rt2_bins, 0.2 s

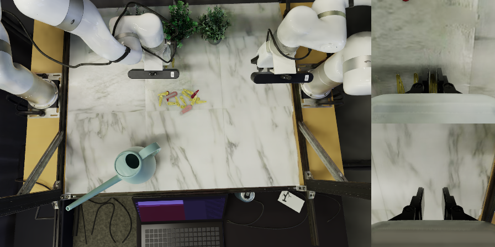R 31 -304 126, 0 0 -100, -1 -100 0, 25. L 101 81 15, 0 0 -100, 4 100 0, 10. Camera -310 -8 967, 17 -1 -98, -4 -100 0

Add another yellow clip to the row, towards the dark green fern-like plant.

0 128 128 128 128 128 128 186 128 128 128 128 128 128 184
